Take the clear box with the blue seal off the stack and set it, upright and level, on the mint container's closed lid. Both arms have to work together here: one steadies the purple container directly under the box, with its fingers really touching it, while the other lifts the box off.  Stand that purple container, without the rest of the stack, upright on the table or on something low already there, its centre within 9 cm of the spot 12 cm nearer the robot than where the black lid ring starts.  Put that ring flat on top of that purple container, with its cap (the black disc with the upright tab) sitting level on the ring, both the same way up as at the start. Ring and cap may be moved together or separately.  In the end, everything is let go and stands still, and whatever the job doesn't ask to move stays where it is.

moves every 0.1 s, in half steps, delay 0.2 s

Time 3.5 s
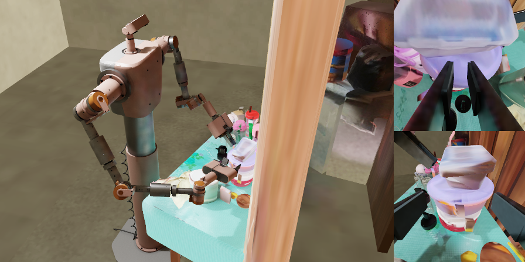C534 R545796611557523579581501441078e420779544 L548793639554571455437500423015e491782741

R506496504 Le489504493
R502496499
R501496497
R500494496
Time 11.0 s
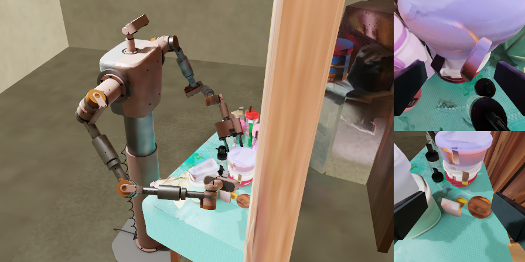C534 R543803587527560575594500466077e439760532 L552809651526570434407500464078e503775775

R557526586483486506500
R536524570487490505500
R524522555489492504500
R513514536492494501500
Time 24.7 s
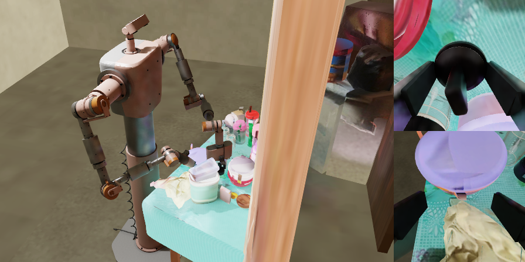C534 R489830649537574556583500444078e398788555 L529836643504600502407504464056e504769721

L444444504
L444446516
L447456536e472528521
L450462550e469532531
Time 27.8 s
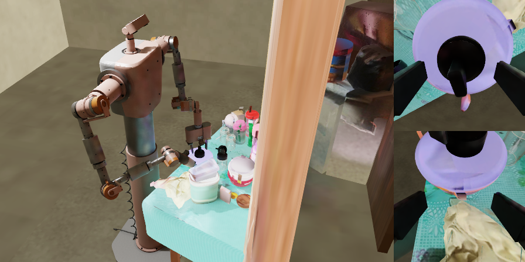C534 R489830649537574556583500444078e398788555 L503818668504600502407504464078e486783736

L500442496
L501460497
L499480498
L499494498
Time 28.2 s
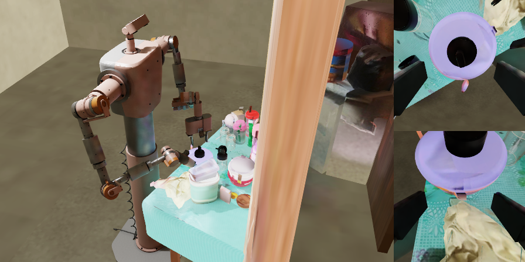C534 R489830649537574556583500444078e398788555 L503808668504600502407504464078e487782731

hold
hold
hold
hold
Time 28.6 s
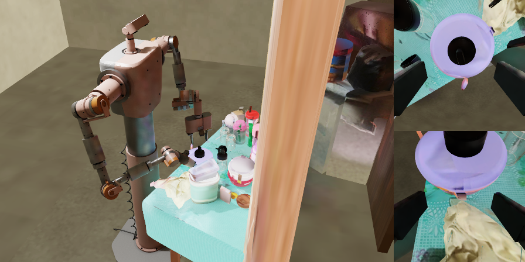C534 R489830649537574556583500444078e398788555 L503807668504600502407504464078e487781730

hold
hold
hold
hold
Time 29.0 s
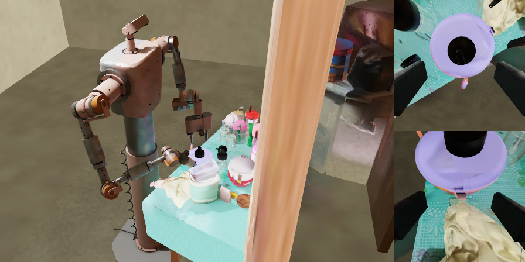C534 R489830649537574556583500444078e398788555 L503807668504600502407504464078e487781730

hold
hold
hold
hold
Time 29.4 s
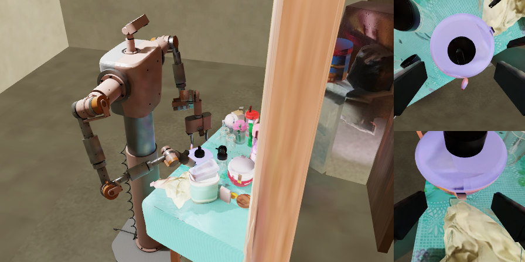C534 R489830649537574556583500444078e398788555 L503807668504600502407504464078e487781730

done
